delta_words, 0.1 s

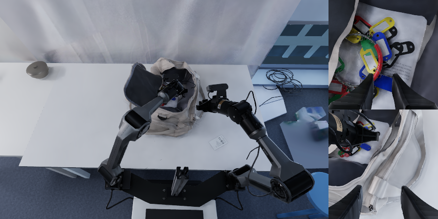R 187 687 438, -31 73 61, 95 18 27, 43. L 34 834 599, -6 87 48, 100 4 7, 21. Camera 945, -1 86 51, 100 1 0

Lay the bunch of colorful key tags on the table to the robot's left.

R close 1 L down 5 away 9 tipaway 1 tipright 1 open 1
